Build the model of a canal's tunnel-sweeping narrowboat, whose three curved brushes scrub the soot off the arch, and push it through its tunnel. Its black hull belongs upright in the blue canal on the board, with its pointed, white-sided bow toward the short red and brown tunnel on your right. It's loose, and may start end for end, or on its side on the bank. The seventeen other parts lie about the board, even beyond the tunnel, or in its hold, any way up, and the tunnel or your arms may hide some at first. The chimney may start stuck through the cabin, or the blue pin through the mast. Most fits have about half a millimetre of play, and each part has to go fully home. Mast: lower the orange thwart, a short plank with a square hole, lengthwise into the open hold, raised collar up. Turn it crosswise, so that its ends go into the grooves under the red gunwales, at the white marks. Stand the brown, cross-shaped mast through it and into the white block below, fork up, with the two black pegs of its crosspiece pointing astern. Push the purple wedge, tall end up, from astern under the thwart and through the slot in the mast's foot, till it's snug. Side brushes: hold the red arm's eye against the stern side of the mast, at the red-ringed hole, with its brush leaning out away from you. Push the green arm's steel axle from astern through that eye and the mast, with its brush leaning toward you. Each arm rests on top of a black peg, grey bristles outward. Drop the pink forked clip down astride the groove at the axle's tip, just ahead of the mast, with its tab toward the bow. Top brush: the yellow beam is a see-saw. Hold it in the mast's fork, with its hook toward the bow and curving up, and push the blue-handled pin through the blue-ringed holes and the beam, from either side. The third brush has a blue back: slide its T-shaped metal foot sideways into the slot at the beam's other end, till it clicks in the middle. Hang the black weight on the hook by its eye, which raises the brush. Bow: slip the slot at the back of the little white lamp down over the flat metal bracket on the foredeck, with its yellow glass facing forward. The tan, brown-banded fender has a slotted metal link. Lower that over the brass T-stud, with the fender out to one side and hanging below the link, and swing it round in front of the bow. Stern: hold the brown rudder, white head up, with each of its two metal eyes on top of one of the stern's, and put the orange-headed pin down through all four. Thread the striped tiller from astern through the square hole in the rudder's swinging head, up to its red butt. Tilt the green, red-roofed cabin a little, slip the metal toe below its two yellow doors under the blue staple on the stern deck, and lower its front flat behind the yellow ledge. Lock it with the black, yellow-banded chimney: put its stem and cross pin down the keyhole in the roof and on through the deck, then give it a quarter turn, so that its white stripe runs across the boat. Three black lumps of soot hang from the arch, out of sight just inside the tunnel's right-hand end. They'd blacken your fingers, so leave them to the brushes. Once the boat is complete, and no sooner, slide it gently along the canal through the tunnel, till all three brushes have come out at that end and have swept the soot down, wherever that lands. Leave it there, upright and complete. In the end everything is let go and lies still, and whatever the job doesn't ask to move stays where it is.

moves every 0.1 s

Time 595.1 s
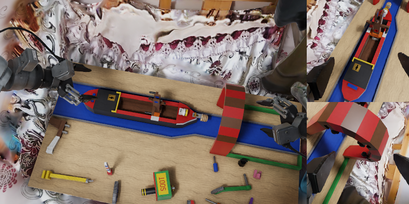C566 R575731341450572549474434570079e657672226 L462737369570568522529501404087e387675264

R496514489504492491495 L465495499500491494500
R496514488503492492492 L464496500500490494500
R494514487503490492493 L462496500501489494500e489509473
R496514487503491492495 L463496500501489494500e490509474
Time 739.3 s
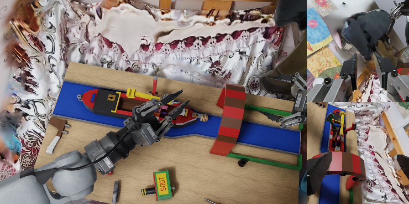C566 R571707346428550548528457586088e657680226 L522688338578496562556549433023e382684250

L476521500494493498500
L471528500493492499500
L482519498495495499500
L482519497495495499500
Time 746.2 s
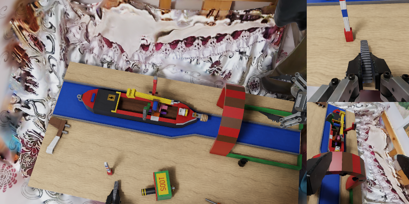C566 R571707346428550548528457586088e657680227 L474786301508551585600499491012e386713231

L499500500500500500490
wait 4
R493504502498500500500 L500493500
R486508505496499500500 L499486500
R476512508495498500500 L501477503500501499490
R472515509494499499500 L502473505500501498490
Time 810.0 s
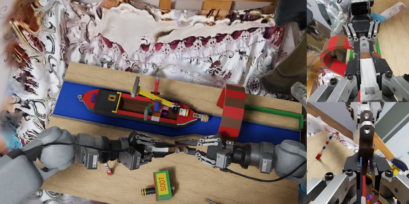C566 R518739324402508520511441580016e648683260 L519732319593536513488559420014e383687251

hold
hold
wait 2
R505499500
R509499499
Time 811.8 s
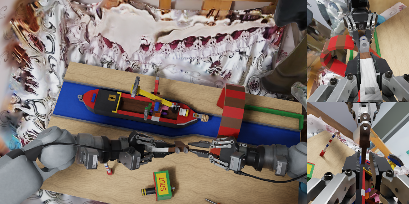C566 R526739322402507519511441580016e652686251 L520732319593536513488559420014e383687251

hold
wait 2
R508499499 L492501505499499504490
R515498497499501499500 L485502511498498508490
R524494500497504497508 L476503519498497510490
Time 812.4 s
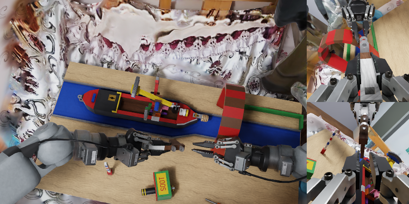C566 R531738322403509521512442580017e653685247 L516733321590542513485556418014e383686251

R529490501496507495508 L471505521497497511490
R530487503496507494506e509492460 L469506523497496511490
R528483506496507495535e506494465 L469506524498497510490
R526478512496507495534 L469507523498497509490
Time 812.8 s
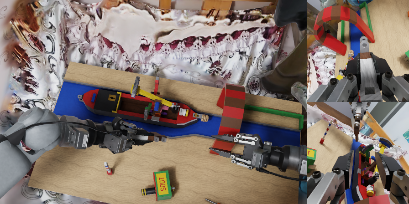C566 R543734324407519530515446583042e657681234 L504736329582556514480549415014e383684251

R527478513496506494524 L469508524498497508490
R516483509499504497507 L481505515499498505490e501505501
R515483511499504497530 L481506515499498505490e501506501
R519481513496505496529 L476509515498498506490
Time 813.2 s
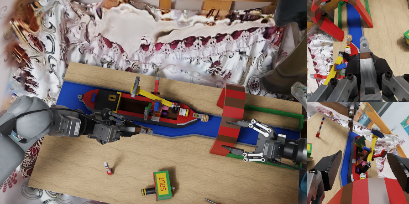C566 R551728329410527535518450585072e657679227 L494739335576563514478546414014e383685252

R524473519497506495521 L470511521498497508490
R515482513499504497506 L480506515499498505490
R515481514499504497500 L481506515499498505490
R519481516496506495500 L476510517498498507490
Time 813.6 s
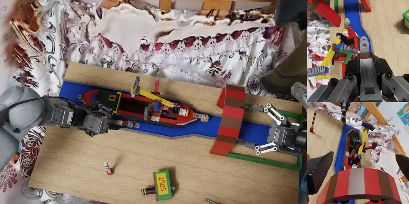C566 R558721334415534539521453586085e658679224 L485742342570570515477542412014e384685254

R523473522498507495500 L471511521498497507490
R514481514499504497500 L480507514499498504490
R514483513498504496500 L479509513498499505490
R517482514496505495500 L475512516498499507490
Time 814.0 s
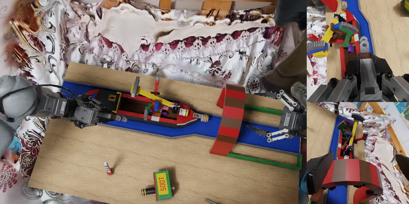C566 R565714341420542544524455586085e658678224 L476746348564575514475538411014e385685257

R520475518497507495500 L470513522498497507490e505507511
R512484512499504497500 L481508513498498504490e503507506
R506489507500502498500 L482508513498498504490
R507493505498503497500 L476512516498498506490
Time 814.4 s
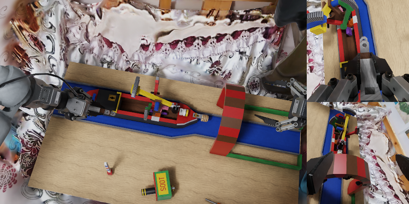C566 R570709345425547547527457586085e658678225 L467750354558580514475534409014e386687261

R509490507498504497500 L470513521498497507490
R505492505 L481509513498498505490
R502496502 L481510513498498505490
L475513516498498507490
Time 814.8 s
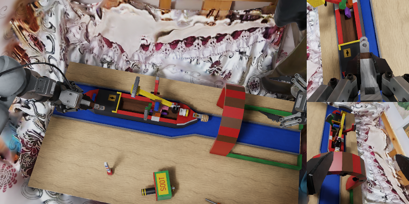C566 R572707346427549548528457586085e657678226 L458754360551585513474529408014e389687265

L470515519498498508490
L482509512498499505490
L482510512498498505490
L475514516498498507490
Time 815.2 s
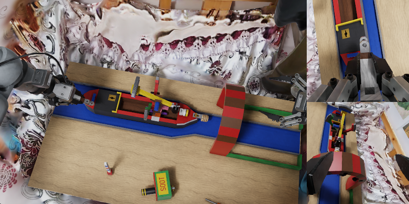C566 R572707346427549548528457586085e657678226 L449758366543589512474525407014e392687270

L470517520497497509490
L481511512498498506490
L483511512498498506490e508492513
L476516516497497509490e513491518
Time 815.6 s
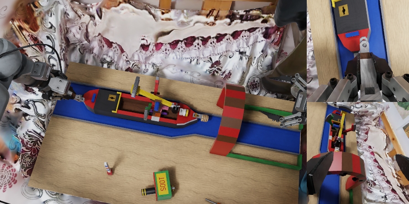C566 R572707346427549548528457586085e657678226 L441763372534594510474520405014e396686276

L472519520497496511490
L481512511498498506490
L484513510497498507490
L482516512496497511490
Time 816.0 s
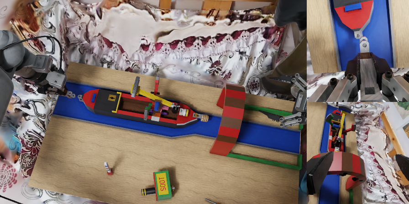C566 R572707346427549548528457586085e657678226 L433769378522597508476513404014e401685284

L486517513497497511490e520493521
L489511508498497507490e513491513
L491511504497497509490
L496512503497497510490
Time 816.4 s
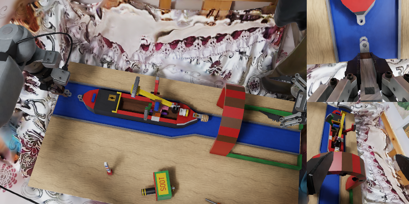C566 R572707346427549548528457586085e657678226 L430774381510599505479507403014e408683290

L502512502497498509490
L500510502497498508490
L498506501498499505490
L501503499e504491504
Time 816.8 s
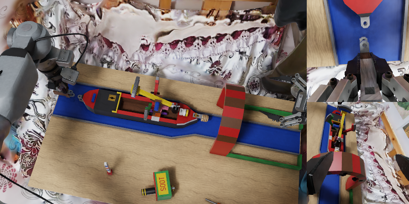C566 R572707346427549548528457586085e657678226 L431777382502600502480502402014e413683294

L500503497500499502490e502489502
L501502497499499503490
L505503497499500502490
L505503498499500502490
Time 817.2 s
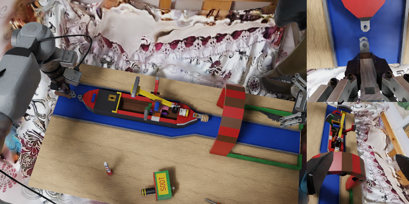C566 R572707346427549548528457586085e657678226 L432778382500600501481501402014e413680295

L502502498
L501501498
L498501498
L498501498
L498501498
L498501498
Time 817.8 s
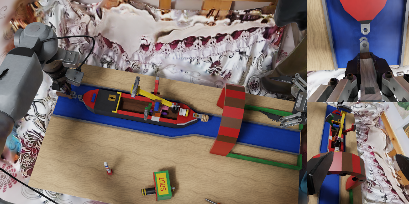C566 R572707346427549548528457586085e657678226 L433778382499600501481501402014e414680295

L498500499
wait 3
L502500499500500499490
L505501498500500498490
L508501498499500496490
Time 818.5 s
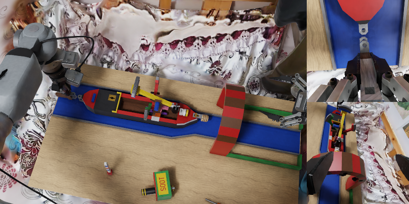C566 R572707346427549548528457586085e657678226 L434778381500600501481501402014e413680295

L509501498499500496490
L508502499499500497490
L508502499e502494502
L507502499e502492502
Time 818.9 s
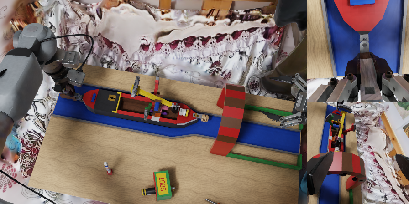C566 R572707346427549548528457586085e657678226 L436779380504600499481500402014e414680295

L504502499
L505501499
L505501499
L503500500
